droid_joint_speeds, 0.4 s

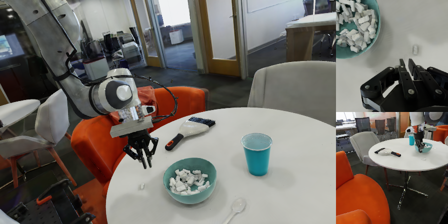R joints 5 30 -4 -134 -30 153 -23, 459 -15 71, -12 -25 -96, -78 62 -6, 15. Camera 177 -604 535, 54 74 -40, 73 -65 -22

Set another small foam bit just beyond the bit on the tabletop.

[0.09, 0.02, -0.47, -0.09, -0.62, 0.56, 0.39, 0.83]
